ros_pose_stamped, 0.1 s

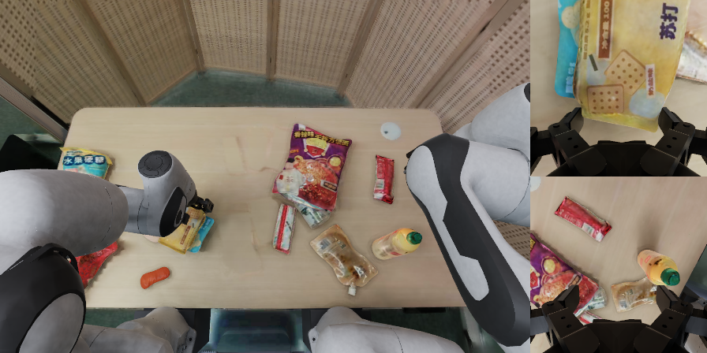R 330 -384 309, 0 0 -100, -93 -36 0, 85. L 359 189 55, 0 -1 -100, 27 96 -1, 83. Camera 119 -36 924, 36 0 -93, 0 -100 0
right_pose: {position: {x: 0.3302, y: -0.3835, z: 0.3087}, orientation: {x: 0.823, y: -0.568, z: 0.000, w: 0.000}}
right_gripper: {position: 0.0848}
left_pose: {position: {x: 0.3594, y: 0.1889, z: 0.0546}, orientation: {x: 0.137, y: 0.991, z: -0.003, w: 0.000}}
left_gripper: {position: 0.0831}

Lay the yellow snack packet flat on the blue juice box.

right_pose: {position: {x: 0.3301, y: -0.3834, z: 0.3087}, orientation: {x: 0.823, y: -0.568, z: 0.000, w: 0.000}}
right_gripper: {position: 0.0849}
left_pose: {position: {x: 0.3538, y: 0.1907, z: 0.0528}, orientation: {x: 0.133, y: 0.991, z: 0.001, w: -0.001}}
left_gripper: {position: 0.0850}
